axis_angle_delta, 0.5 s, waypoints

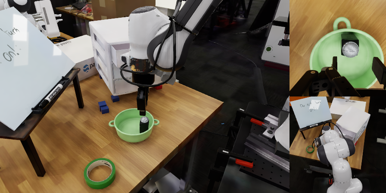R 503 157 121, 0 0 -100, -41 91 0, 56. Camera 189 676 599, 42 -70 -57, -86 -51 0

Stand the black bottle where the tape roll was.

position: 0.2 -0.1 -6.8; rotation: 0.08 0.00 1.00 2.5; gripper: 5.6
